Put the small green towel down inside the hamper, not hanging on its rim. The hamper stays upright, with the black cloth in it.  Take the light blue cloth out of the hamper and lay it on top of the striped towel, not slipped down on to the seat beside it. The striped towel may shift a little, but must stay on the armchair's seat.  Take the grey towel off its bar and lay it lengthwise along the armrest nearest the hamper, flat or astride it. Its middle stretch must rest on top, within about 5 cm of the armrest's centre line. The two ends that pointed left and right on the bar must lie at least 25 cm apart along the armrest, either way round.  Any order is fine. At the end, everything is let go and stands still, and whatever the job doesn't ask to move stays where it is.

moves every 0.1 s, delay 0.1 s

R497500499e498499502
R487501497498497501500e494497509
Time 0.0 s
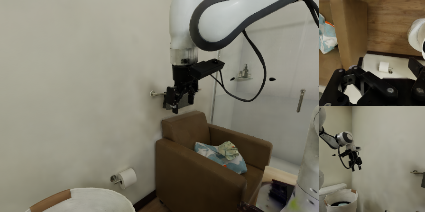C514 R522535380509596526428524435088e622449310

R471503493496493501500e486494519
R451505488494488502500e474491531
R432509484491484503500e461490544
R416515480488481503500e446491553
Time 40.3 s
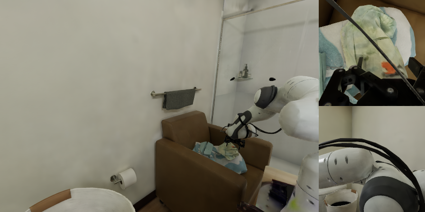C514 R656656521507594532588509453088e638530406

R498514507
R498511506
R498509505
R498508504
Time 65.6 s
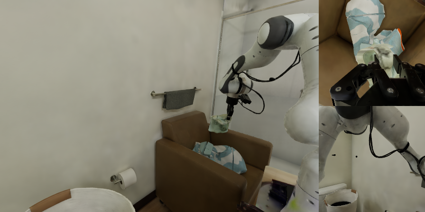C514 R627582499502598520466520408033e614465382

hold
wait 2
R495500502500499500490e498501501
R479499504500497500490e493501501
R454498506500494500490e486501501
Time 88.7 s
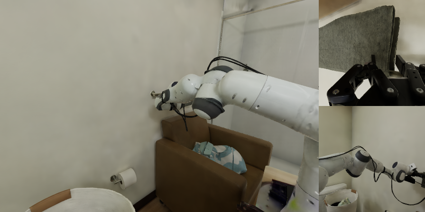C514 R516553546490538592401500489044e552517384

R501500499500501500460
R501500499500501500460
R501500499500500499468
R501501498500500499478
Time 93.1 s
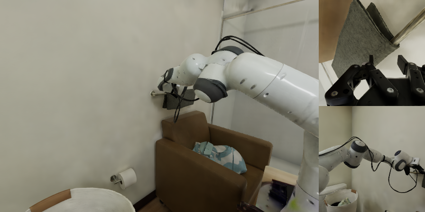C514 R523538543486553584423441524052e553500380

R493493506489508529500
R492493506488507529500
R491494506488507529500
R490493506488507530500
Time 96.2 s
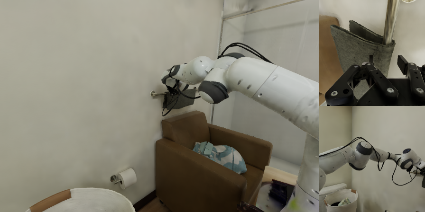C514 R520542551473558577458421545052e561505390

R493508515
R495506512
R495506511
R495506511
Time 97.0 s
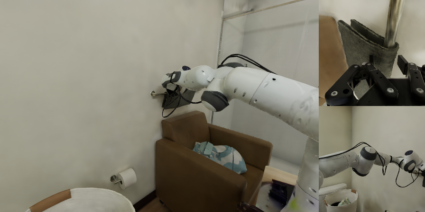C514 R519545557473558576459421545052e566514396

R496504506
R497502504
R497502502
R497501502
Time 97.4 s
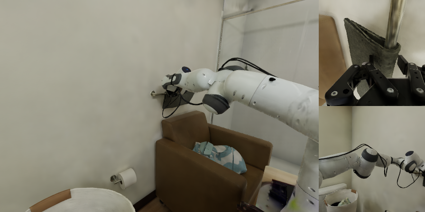C514 R519546557472558577459421545052e568517398

R497501501
R498501501
R499501501
hold
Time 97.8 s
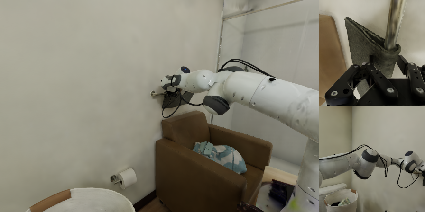C514 R518546558474558577459421545052e568518398

hold
hold
hold
hold
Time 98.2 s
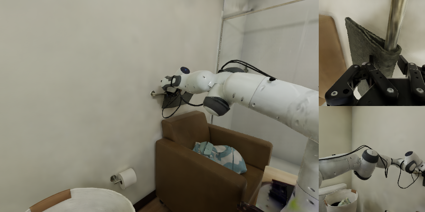C514 R518546558474558577459421546052e568518398

hold
R501500500500501500460
R501500500500501500460
R500499500500500500460
R500500500500500500461
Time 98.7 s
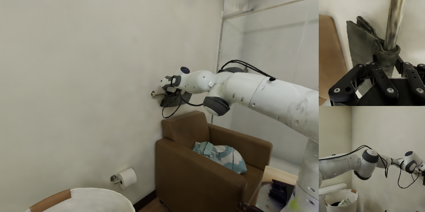C514 R518546558474558577459421545035e568518398

R501502500500500500465
R501502500500500500465
R501502500500500500465
R501502500
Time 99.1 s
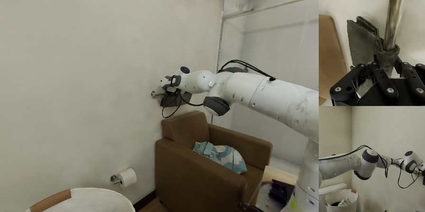C514 R518546558474558577459421545034e568518398

R501502500
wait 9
R503499497
R505496495
R505496495
R505496495
R505496495
R505496495
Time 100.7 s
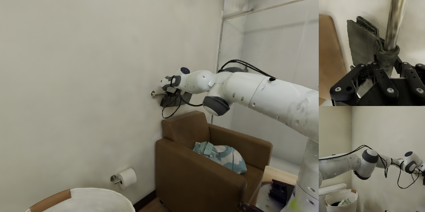C514 R518546558474557578459420544034e568518398

R505496495
R505496495
R505496495
R505496495
R504496495
R505496495
R505496495
R504496495
R505496495
R504500496
R503503497
R502505497
R502506498
R502506498
R502506498
R502506498498500500514
R502506498498500500507
R502506498498500500507
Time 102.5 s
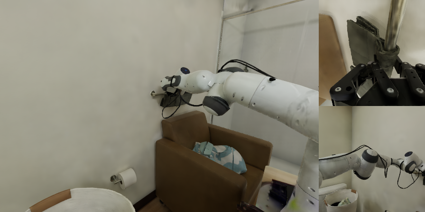C514 R518546558474557578459420545040e568518398

R501504498
R500501498
R500502498
R500502498
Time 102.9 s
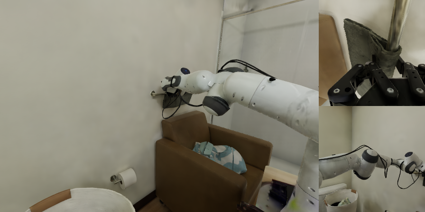C514 R518547558474557578459421545041e568518398

R500502498
R500502498
R500501498
R500501498
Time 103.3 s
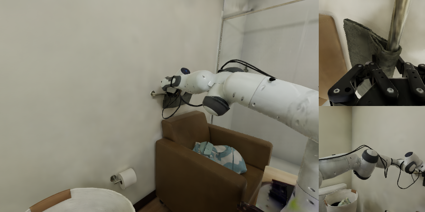C514 R518547558474557578459420545041e568518398

R500501498
R501500497
R502499495
R503498494
R504496493
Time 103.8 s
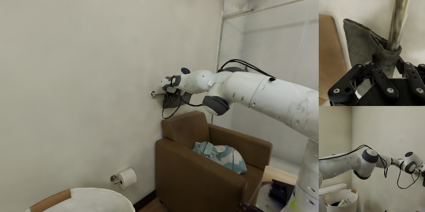C514 R519547557474557577459421545041e567517397

R504497494
R503498495
R503499496
R502500497
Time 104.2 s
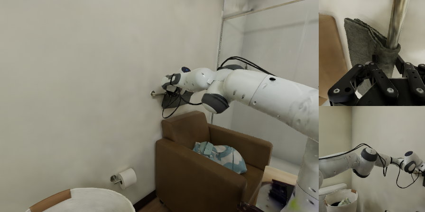C514 R519546557474558577459421545041e566515396

R502500498
R502500498
R502500498
R502500498
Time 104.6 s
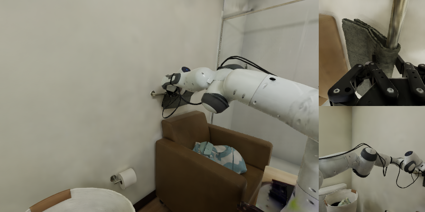C514 R519546556473558577459421545041e566515396

R502500498
R502500498
R502500498
R502500498
R502500498
R503499497
R504498496
R504498496
R504498496
R502497498
R500496500
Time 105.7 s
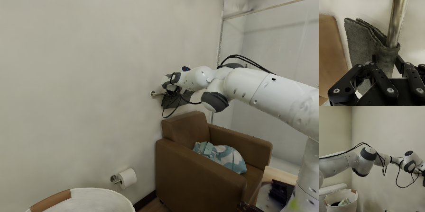C514 R519546556473558577459421546041e565514396

R498498502
R497500504
R495501506
R495501506
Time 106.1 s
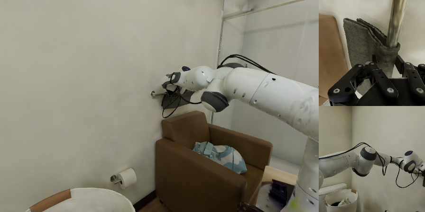C514 R519546556473559577459421546041e565514396

R495501506
R495501506501501499460
R496501506501501499460
R496501505501501500461
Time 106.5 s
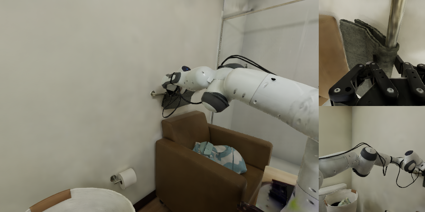C514 R519545556473559577459421546034e566514396

R497503504501501500465
R497503503501501500466
R497503503501500499466
R497503502
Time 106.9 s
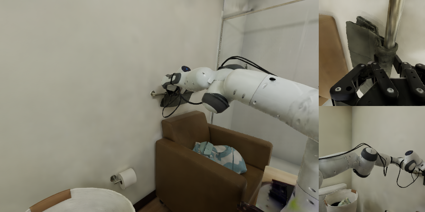C514 R519545557474558577459421546034e567515397

R497503502
R497503502
R497503502
R497503502
R497503502
R497503502
R497503502
R497503502
R497503502
R497503502
R497503502
R497503502
R497503502
R497503502
R497503502
R497503502
R496504503501500499514
R495505504501500499506
R495505504501500500506
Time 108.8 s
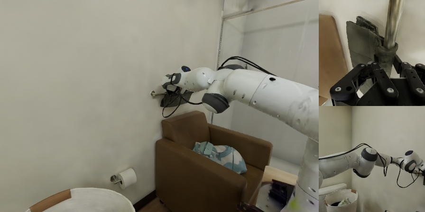C514 R519546557474559577459422546040e567516397

R495502504
R495500503
R495499502
R495499501
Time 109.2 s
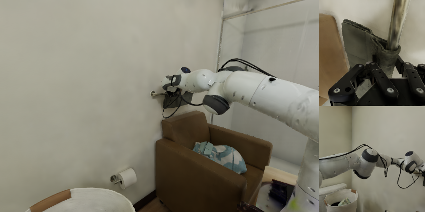C514 R519547558474559577459421546040e568517398

R495498501
R495498501
R495498501
R495498501
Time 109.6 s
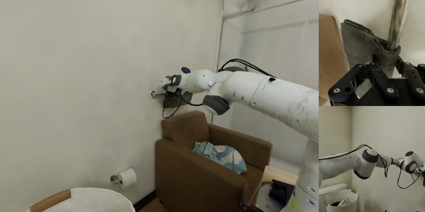C514 R519547558474559577459421546040e568518398

R496498501
R496498501
R496498501
R496498501
R493496501
R491493502
R491493501
R491493501
R490494502
R489495504
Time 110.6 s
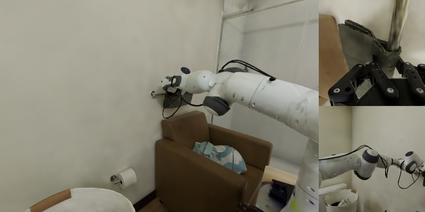C514 R519547558474559577459422546040e569519399

R489495503
R489494503
R490493501
R490492501
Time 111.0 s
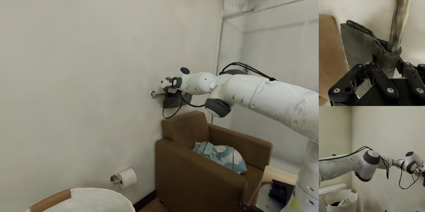C514 R518548559475559576459422547040e571521400

R490492500
R490492500
R491492500
R491492499
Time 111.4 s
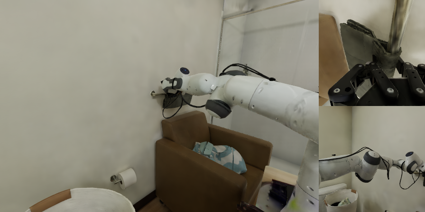C514 R518548559475559577459422547040e572522401

R492492499
R492493499
R493493498
R494494498
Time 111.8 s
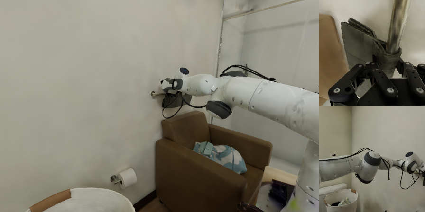C514 R518548559475559577459422546040e572523401

R494494498
R494494498
R494494498
R494494498
R494494498
R494494498
R494494498
R495494498
R495494498
R495494499
R495494499
R495494499
R495494499
R496497497
R497499496
R497499496
R497499496
R499497495
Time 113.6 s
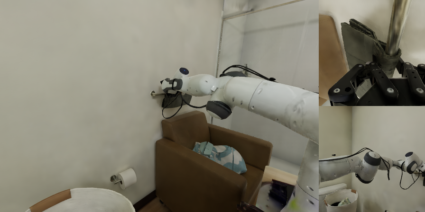C514 R517548559475558577459421546040e572522401

R501496493
R502494492
R503493491
R503493491
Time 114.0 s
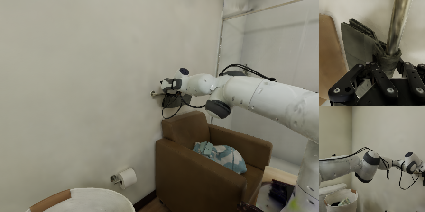C514 R517547559475558578459421545040e570521400

R504493490
R503494491
R503495492
R502495493
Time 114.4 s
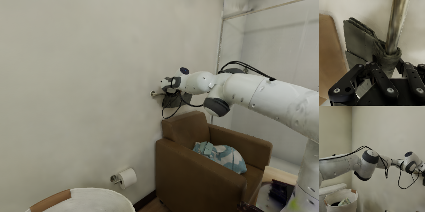C514 R518547558475558578459421545040e568519398

R502496494
R502496494
R502496494
R502496494
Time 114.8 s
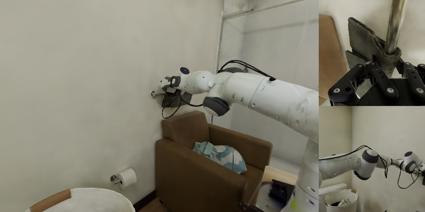C514 R518546558474558578459421545040e568518398

R502497495
R502497495
R502498496
R502498496
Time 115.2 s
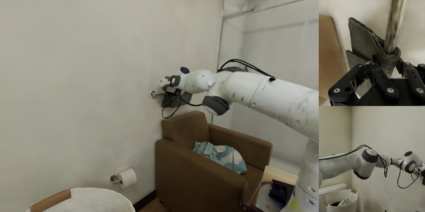C514 R518546557474558578459421545040e567517398

R503498496
R503498496
R503498496
R503498496
R503498496
R503498496
R503498496
R503498497
R503501499499500500511
R503503501499500500511
R503505503499500500508
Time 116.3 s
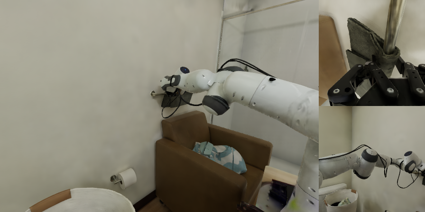C514 R516545557473557578459421545051e567517397

R508511507
R509513509
R508513509
R509513509
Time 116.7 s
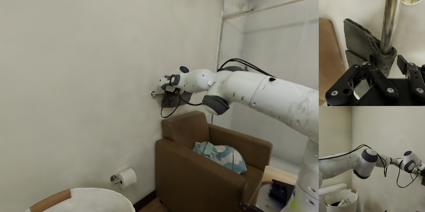C514 R515545557473558577459421545051e567518398

R509513508
R511516506
R513518504
R514520502
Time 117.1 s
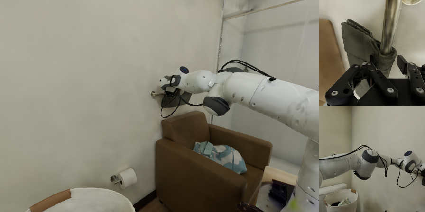C514 R515545557472557577459420545051e568518398

R515520503
R515519502
R516518503
R520516505500502497500
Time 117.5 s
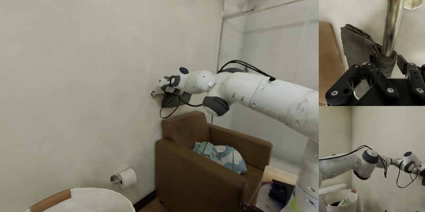C514 R513546556471557577460420545051e567519398

R524513505500502497500
R525512504500503497500
R524510502500502497500
R520506499499502498500
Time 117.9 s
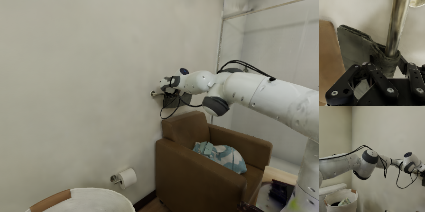C514 R515548557472557578460420544051e567518397

R519504497
R518503497
R518504498
R518505499
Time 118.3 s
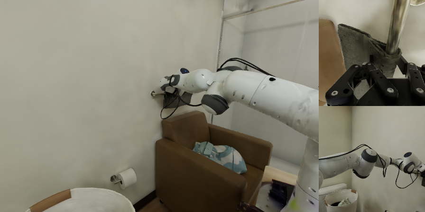C514 R516547556472557577460420544051e566516396

R517507500
R517507501
R516507501
R516507502
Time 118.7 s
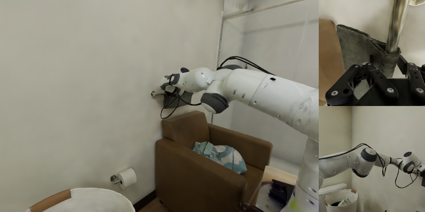C514 R517547555472557577459420545051e565515396

R514505502
R511505501
R508504501
R506504501
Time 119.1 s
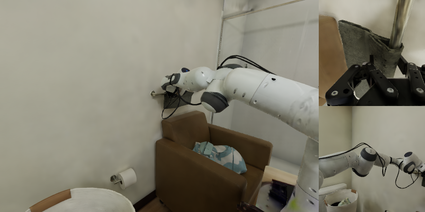C514 R519547556473558577459421545051e565514395

R504504501
R503503501
R503503501
R503503501
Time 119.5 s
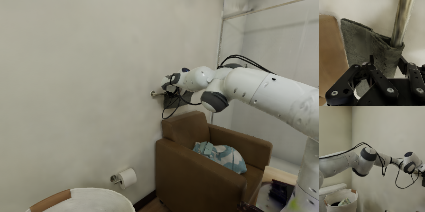C514 R520547556474558577459421545051e565514396

R503503501
R502503501
R502503501
R502503501
R502503501
R502503501
R502503501
R502503501
R500499503
R498495506
R496496508
R494497510
R492498509
R490499508
R487500507
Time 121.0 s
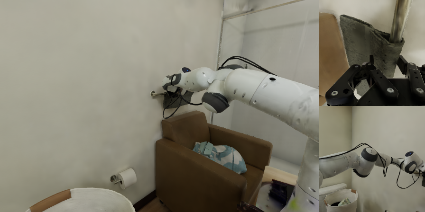C514 R521547558474558577460421546051e567516397

R486500505
R486499503
R485499502
R485498501
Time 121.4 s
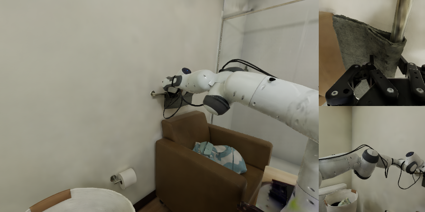C514 R521548559475558577460421546051e569518399

R486498500
R485497500
R485496499501498501460
R485494498501498501460
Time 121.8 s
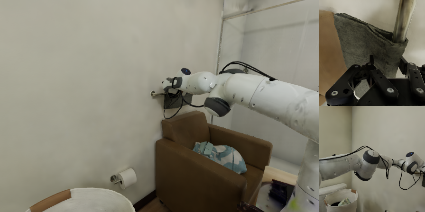C514 R521548560476558577459422546045e570520400

R486494497501498501460
R487496496500498501460
R487496496500498501460
R487496496500498501460
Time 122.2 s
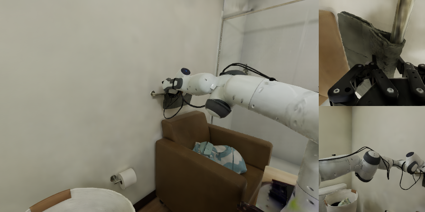C514 R521548560476558578459421546041e571521400

R487497496500499501460
R488497495
R488497495
R488497495
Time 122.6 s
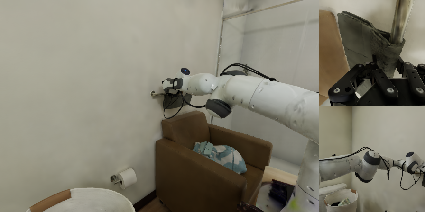C514 R521548560476558578459421546040e572521401

R488497495
R488497495
R488497495
R488497495
R488497495
R488497495
R488497495
R488497495
R488497495
R488497495
R488497495
R488497495
R488497495
R488497495
R487495497500498501514
R487493499500498501507
R487492499500498501507
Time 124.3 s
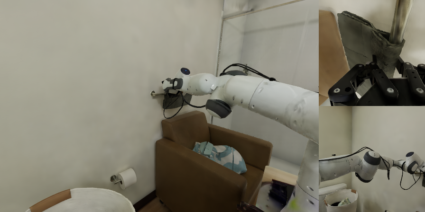C514 R520548560476559577459422547046e572522401

R489491500
R493489501
R494488501
R494488501503499502500
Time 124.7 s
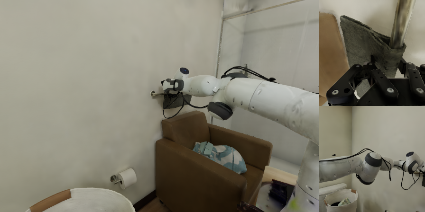C514 R519549560475560576458423548047e575524403

R494488501503499502500
R494487501503500502500
R494487500503500502500
R495488500
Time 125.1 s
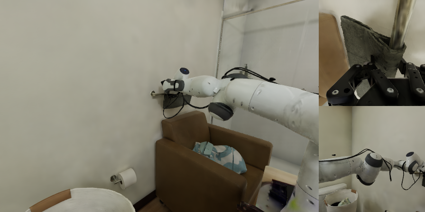C514 R518549560475560576458423547047e576525403

R495488500e499498500
R495488500e499498500
R495488500
R495488500
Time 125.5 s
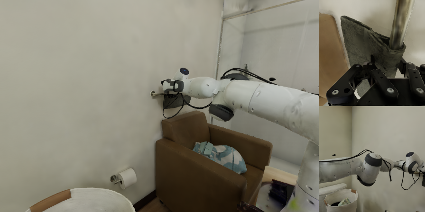C514 R518549560476559577459422547047e575525403

R495488500
R495488500
R495488500
R496488500
